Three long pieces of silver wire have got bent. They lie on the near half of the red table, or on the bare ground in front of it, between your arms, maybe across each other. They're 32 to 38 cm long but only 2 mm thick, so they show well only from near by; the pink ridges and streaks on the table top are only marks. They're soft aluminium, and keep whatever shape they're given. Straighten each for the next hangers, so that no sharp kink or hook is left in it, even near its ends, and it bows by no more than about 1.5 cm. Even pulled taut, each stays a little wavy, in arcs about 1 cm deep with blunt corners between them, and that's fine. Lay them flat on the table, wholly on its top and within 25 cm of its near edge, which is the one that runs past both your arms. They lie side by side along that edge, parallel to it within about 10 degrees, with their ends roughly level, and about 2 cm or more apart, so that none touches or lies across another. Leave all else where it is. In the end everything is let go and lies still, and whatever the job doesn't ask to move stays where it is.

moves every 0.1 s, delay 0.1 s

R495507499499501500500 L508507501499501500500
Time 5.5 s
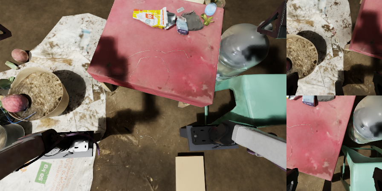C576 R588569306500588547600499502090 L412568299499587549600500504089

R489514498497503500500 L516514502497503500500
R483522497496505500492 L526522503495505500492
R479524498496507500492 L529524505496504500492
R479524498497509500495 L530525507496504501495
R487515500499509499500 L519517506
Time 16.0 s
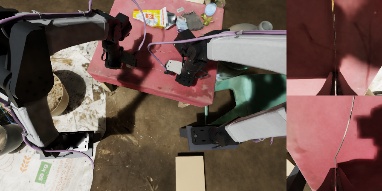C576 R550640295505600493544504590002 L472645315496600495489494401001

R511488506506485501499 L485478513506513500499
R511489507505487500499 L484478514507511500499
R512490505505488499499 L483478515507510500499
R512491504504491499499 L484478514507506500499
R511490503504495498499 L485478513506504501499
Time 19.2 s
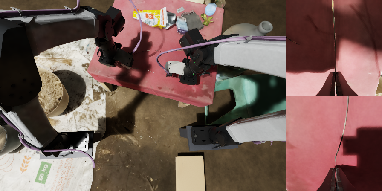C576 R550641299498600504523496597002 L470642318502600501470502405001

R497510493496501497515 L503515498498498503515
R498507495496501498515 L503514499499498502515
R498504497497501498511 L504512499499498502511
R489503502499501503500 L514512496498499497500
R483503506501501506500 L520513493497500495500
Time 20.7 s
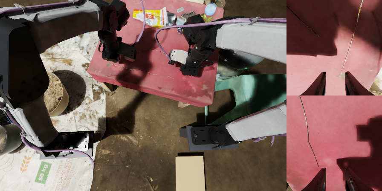C576 R554635307504600501545497589023 L472637322496600502491502400023

R502497533500527503500 L522499506498474496500
R501496533501527503506 L523497507499473496506
R501496533501528503500 L523495507500473496500
R502497533501528503507 L523496508500473496506
R503497533501528503505 L523496507499473496500
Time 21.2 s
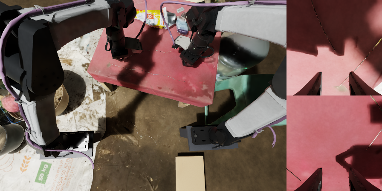C576 R556636321504600500574497567034 L479638326497600501526502403033

R503497533501528503506 L523497507499473497506
R502497532501527503500 L522497507499474497500
R500497522501520502500 L518497503499481497500
R499504516500515502500 L514504500499485497500
R498509510500512502500 L512509500499489497500
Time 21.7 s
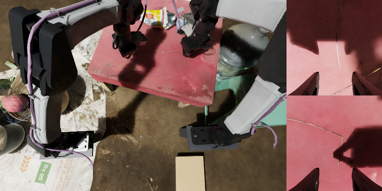C576 R559636331503600500590497543039 L484638329497600501552502414039

R497511511500510502500 L512511501499491497500
R497511510501507503500 L512513502500495497500
R496508512503504503500 L513510503501497496500
R495506512504502503500 L513508504502499496500
R495506510504501503500 L511507503502500496500
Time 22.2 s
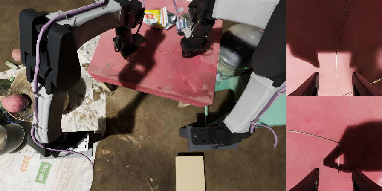C576 R559641332504600497593498535039 L484643329496600499558501419039

R495508508503500503500 L510510501501500496500
R496509506502500502500 L509512500501501497500
R496511504 L509511501501501497500
R497510502 L510508501501501497500
R497507502 L509506501500501497500
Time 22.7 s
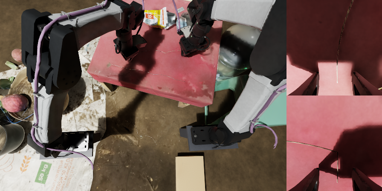C576 R559643333503600499594497535039 L484645329497600500559502419039

R497505502 L509505500
R497504502 L509504500
R497504502 L509504501500501497500
R497504502 L509504501500501497500
R497504501 L509504500
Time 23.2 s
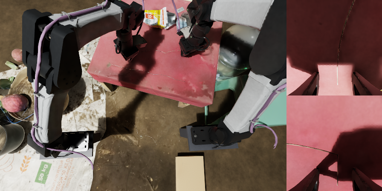C576 R559643334503600500594497535039 L484645329497600500559502419039

R497502500 L508504500
R498501500 L507504500
R499501499 L505504500
R499501499 L504504499
R499501499 L502504499
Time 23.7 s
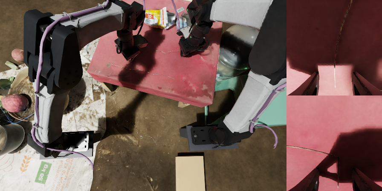C576 R558644334502600500594498535039 L486645329498600500558501419039

R499501499 L502504499
L502504499
L502503499
L502503499
L502503500
L502503500
L502503499
L502504499
L502503499
R500500499500500500494 L502503500500500499494
R500499499500500500494 L501502500500500499494
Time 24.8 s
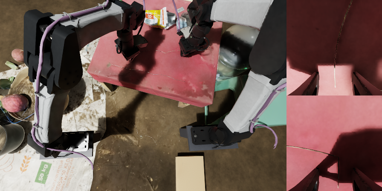C576 R558644334501600500594499534037 L486645329499600500558501419037

R501499500500500500472 L501502499500500499472
R501499499500500500475 L500502498500500500475
R501499499500500500486 L498502497499500501486
L495500496
L495500495
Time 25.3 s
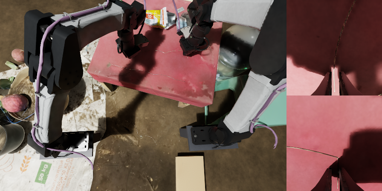C576 R558644334501600500594499534008 L487645330501600502558501419007

L495500495
L495500495
R500499499499500500492 L495500495498500502492
R500499499499500500492 L495500495498500502492
L494500495
L494500495
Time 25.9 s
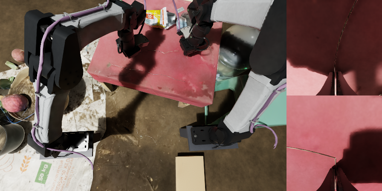C576 R558644334501600500594499534002 L487645330501600502558501419001

L494500495
R500494500 L494494496
R500488499500499500499 L494489497
R500483497499494499499 L492484500499505502499
R500479495499488499499 L490480502499509502499
R500479494500482499499 L486480508500513502499
R499480495502477500499 L485480514501516502499
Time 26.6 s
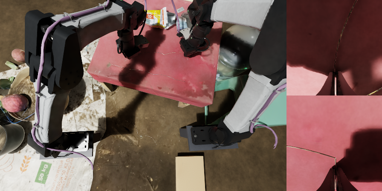C576 R559643331501600495592501540002 L487645328500600498553498415001

R498480495503473500499 L484481519502518502499
R496480493503471500499 L482482521503519502499
R495480494503471500499 L482482520503520502499
R495481494503470499499 L482482520503521502499
R496481494504470499499 L484482520504521502499
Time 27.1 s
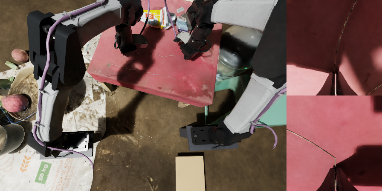C576 R558642327502600494576503565002 L484644332500600496533496406001

R496482493504470499499 L484482520504521502499
R497482494504470499499 L481482520504521502499
R498482496504471498499 L480481521504520502499
R500483500505478499499 L481482518504515502499
R502484501505481498499 L481482516504512503499
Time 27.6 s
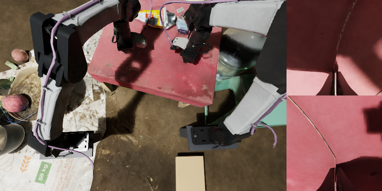C576 R557641322503600493553504584002 L483644336500600496512496401001

R505485501505484498499 L480483515503510503499
R506485500505485498499 L478483516503509503499
R507485500505485497499 L476483516503509503499
R506485501505488497499 L476483513503506504499
R507485501504489496499 L475483513503506504499
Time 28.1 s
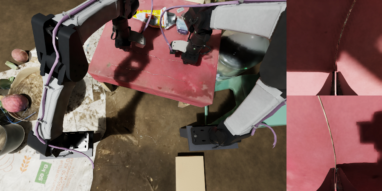C576 R556641320503600494537504593002 L482643339501600497497497400001

R508486500504489496499 L474484513503506505499
R508486501504491496499 L474485513503504505499
R509486501504493496499 L475484512503502505499
R509486503504496496499 L475484510503500505499
R509486503504497496499 L475484510503499505499
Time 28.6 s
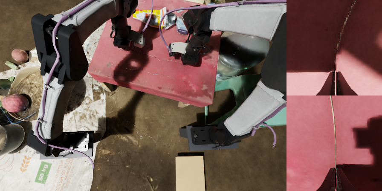C576 R556641319503600495529504596002 L481643339501600497491497400001

R509486503504498496499 L475485510503498505499
R509486502504498496499 L475485510503498505499
R509487502503498495499 L477485509503498505499
R510492501502499495499 L479486506502498505499
R511498499500500495499 L481489503501498506499
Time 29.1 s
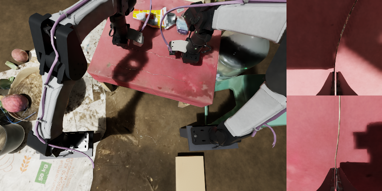C576 R555638320502600499527501596002 L480642341502600499490499400001

R513500499499501495499 L482490501501498506499
R513500498499501495499 L483492501501498506499
R513500498499501494499 L483493501501498506499
R513500498499502494499 L483493501501498505499
R513500498499502494499 L483493502501498505499
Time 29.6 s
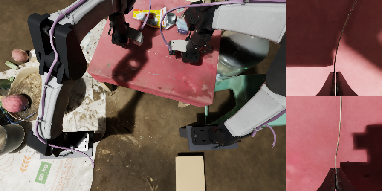C576 R554637321501600500526500597002 L480641341502600499491499400001

R513500497499502494499 L484493502501498505499
R513500497498502494499 L484493502501498505499
R513500497498502494499 L484493502501498505499
R513500497498502494499 L484493502501498505499
R513500496498502494499 L484493502501499505499
R513500496498502494499 L484493502502498505499
R513500496498502494499 L484493502502498505499
R513500496498502494499 L484494502502498505499
R513500496498502494499 L485494503502498505499
R513500496498502494499 L485494504502498505499
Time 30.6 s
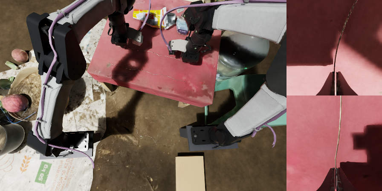C576 R554637321501600500525499597002 L479641341502600498490498400001

R513500496498502494499 L485494504502498505499
R513500496498502494499 L485494504502498505499
R514500496498502494499 L485494504502498505499
R515505496498498494499 L484498504502504505499
R516511496498493494499 L483501504502509505499
R515513495498494494499 L483503504502508505499
R515514495498496494499 L483505504502505505499
R515513495497499494499 L483503504502502505499
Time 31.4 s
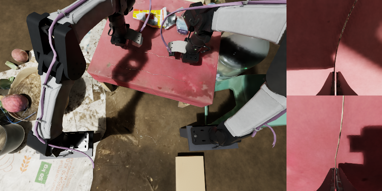C576 R554639321501600502519498598002 L480642341502600499483499401001

R515512495497500494499 L483502503502501506499
R511513496497501494499 L487503502501500505499
R506514497497502495499 L492504500501500504499
R502515498497502496499 L496505499501500503499
R498516499497502497499 L501507498501500502499
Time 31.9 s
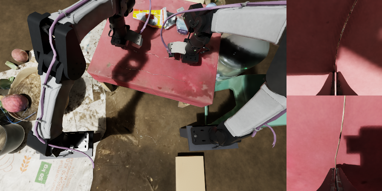C576 R554640321501600502518498598002 L479644341502600498482499402001

R499514500497502497515 L502505499501500502515
R500512501498502497515 L502503500502499501515
R500510501498503498511 L504502501502499500511
R490509502499502504500 L517502498501501496500
R485509503499502507500 L529500497502503493500
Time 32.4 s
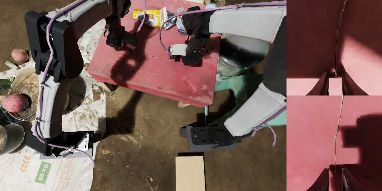C576 R558641321510599501518497598015 L471645342493600498486497401015

R483510503499502508500 L533500496501503492500
R484501503499502507500 L531493497501503491500
R485490504500501507500 L526486498501502492500
R483476496501503506500 L513476494501500493500
R480467486501505506500 L502467487501500494500
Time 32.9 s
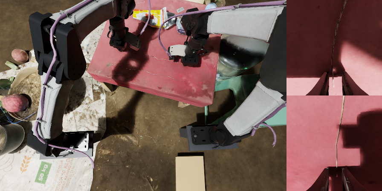C576 R557642320509600499520499598015 L476644340495600499482498402015

R475469472502507506500 L493470477501500495500
R471473463502509506500 L490474473502500495500
R472483455501510506500 L490482475503501494500
R479491466499509505500 L496491487503500494500
R480492468500510506507 L496495489504501494506
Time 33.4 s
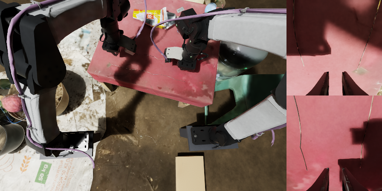C576 R550635309507600500527498596015 L471636328495600496482496402015

R478491469502511506507 L494496486504501494506
R474490461502512506500 L489494477503502494500
R475490471502509507500 L494490486504502494500
R476492472502511507500 L498491488504502494500
R477495469502512506500 L499495485504501494500
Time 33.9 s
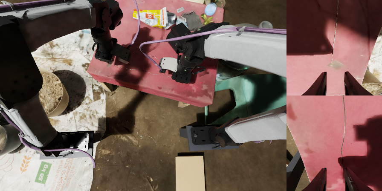C576 R543634296506600499538498593021 L466635319496600498480497402021

R476496461502513505500 L496498475502502495500
R478494470502510506500 L499497481502502495500
R479495471502512506506 L502496483503502494507
R479496469502513506506 L504498481503502494507
R477498461502513505500 L502500472502502495500
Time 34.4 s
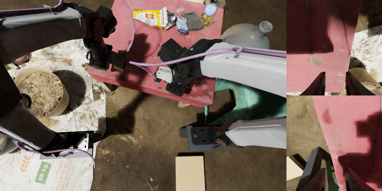C576 R538634283506600500547497588025 L461635309496600498480497402025

R480497469501511505500 L505499480502501495500
R481499470501513506505 L508500480503501495500
R481501468501514506505 L508503479503501495500
R481503460501514505500 L507505470502501495500
R483501469501511505500 L507503479502500495500
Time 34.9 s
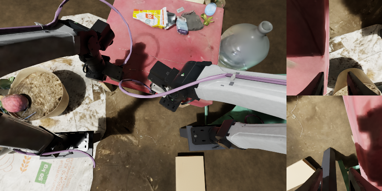C576 R532635269506600500556496583031 L460637298496600498477497403027

R484504471501513506500 L511505480502499495508
R484507468501515506500 L514509479502499495508
R483510461500515506500 L515513470501500495500
R484506469500512506500 L513509477501500495500
R485509471500513506508 L514511480502499495500
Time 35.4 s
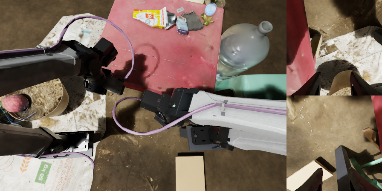C576 R528639253506600501565495575031 L461641284496600498473497404035

R486514469500514506508 L516515480502499494500
R487520462499513505500 L517521472501499495500
R490516472499511504500 L515515480501499495500
R490520475499511505500 L517518483502498494505
R491524473499511505500 L520522484502498494505
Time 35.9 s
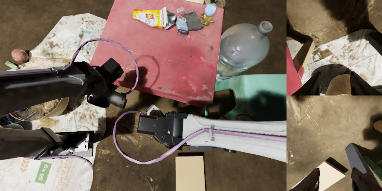C576 R526645243505600502573495568038 L463647275495600498471497404036

R493531467498510504500 L520530478501499495500
R493524474498508504500 L518524482501499495500
R490524477498508506500 L517529484500497495500
R489527477498508507500 L517532484500497495500
R492534472498507506500 L519539480500498496500
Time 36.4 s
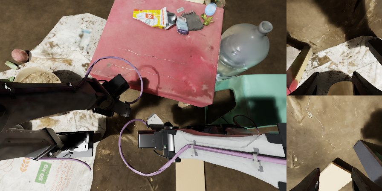C576 R526655234505600502579494562038 L467655268497600501470500405039

R493526478498506505500 L516531483499498496500
R491527481498506506500 L517531487500497495500
R489529481497505507500 L519534490501496494500
R493538479498504505500 L518542486500497495500
R495529483498503505500 L515534487499498496500
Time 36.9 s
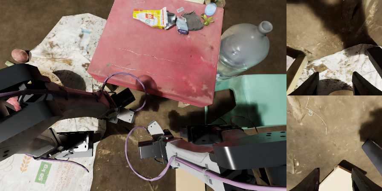C576 R528670227506600503582493557038 L471670260496600500469499405039

R491529483497504506500 L516533490500497495500
R489530483497504507500 L518535491500497494500
R492538481497503506500 L518543487500497495500
R491529483497502505500 L517533490500498495500
R485529484496502507500 L519533495500497494500
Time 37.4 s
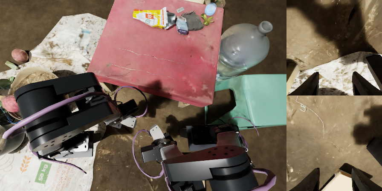C576 R531684223508600504583491555038 L472684255494600500469498405039

R482532485496502508500 L519535498500497493500
R486540486496501506500 L515545496500497495500
R491530488497501505500 L510535494499498496500
R490530488497500505500 L510535494499498495500
R488532488496500506500 L512537496499498495500
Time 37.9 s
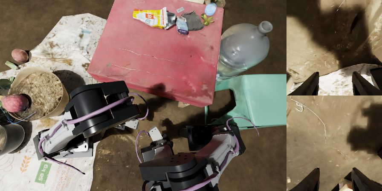C576 R529696221505600503584494553038 L475696254496600501470500405039

R490542488497500505500 L511546495499498495500
R494532490497500503500 L507536493499499496500
R494528490497500503500 L506533493499499496500
R492525490497500504500 L508530494499499496500
R495527491497499503500 L504533493498499498500
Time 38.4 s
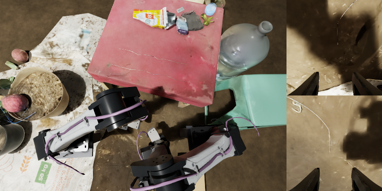C576 R527711219503600503585496553038 L477711254498600502471502404039

R499525492498499502500 L503529493498499498500
R498519492498499502500 L502524493498499498500
R498513492498499502500 L500518493498499498500
R497511493498499502500 L499516492498499499500
R498510494 L498515492497499499500
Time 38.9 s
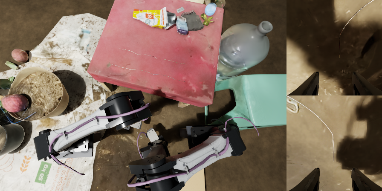C576 R527719218502600502585498553038 L479719254500600503471503404039

R499510495 L498515493497499499500
R500510495 L497515493497499499500
R501509495 L496515492497499499500
R500509495 L496514492
R500506495 L496511492
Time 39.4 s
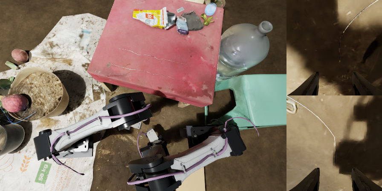C576 R527722217501600502585498553038 L480722253500600503471503404039

R500503495 L497508492
R500501495 L497506492
R500501496 L497506492
R501501496 L497506492
R500501496 L497506492
R501500496 L497505494
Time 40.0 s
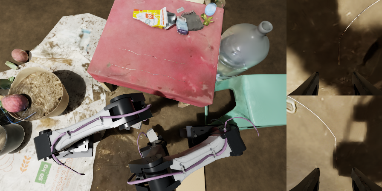C576 R526724217500600502585499553038 L480724253500600502471502404039

R501500497 L499503496
R501500499
R502500500
R502500500
R502500501
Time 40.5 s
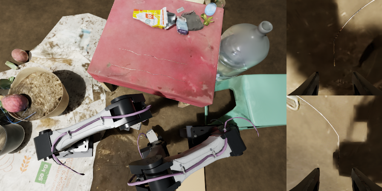C576 R526724216500600501584500554038 L479725251501600500472500404039

R502500501
R502500501
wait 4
R500503500 L500504501
R501507501 L500508501
R501513501500501500500 L501514500
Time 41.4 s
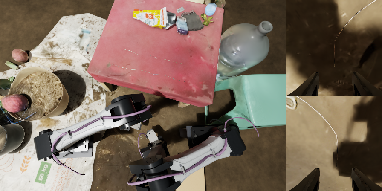C576 R528724216501600501584499554038 L480726252501600500472500404039

R498516499 L500516500
R495515498 L501516500
R493510498 L500511501
R493508498 L501509501
R493508498 L501508501
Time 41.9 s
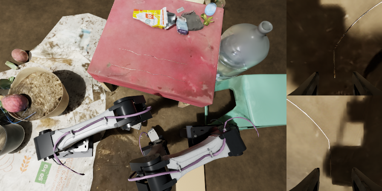C576 R529729217502600501585498553038 L480731251501600500471500404039

R494507498 L501507501
R494508498 L500507500
R494508498 L499507500
R493509498 L500508501
R495506498 L500506501
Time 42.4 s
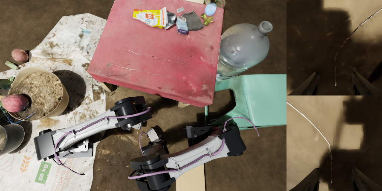C576 R529733217501600501585498553038 L480735251501600500471500404039

R495503498 L500503501
R495503499 L499502500
R495503499 L497502499
R496503499 L497502500
R497503499 L497501500
R497502499 L497501499
R496502499 L497501500
R496503499 L498502500
R495503498 L498502500
R495503498 L498501500
R496503499 L497501500
R497503499 L497501499
R497502499 L498501500
R497501499499501501494 L499501500500500501494
R498499499499501501494 L499500500500500501494
R498499499499501501472 L498500500501500501471
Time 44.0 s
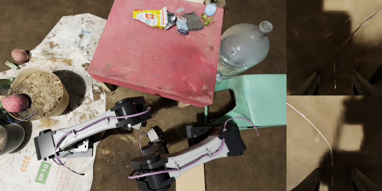C576 R528733216501600500585499553033 L480735251501600499471499404034

R499499500500500500476 L499500501501500500474
R499499500500500500488 L501499501501500500487
R498500500 L501498501
R498500500 L501498501
R498500500 L501498501
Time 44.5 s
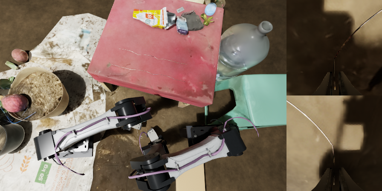C576 R528733216501600500585499553008 L480736251501600500471500404007

R498500500500500500492 L501498501500500500492
R498500500500500500492 L501498501500500500492
R498500499 L501498500
L501498500
L501498501
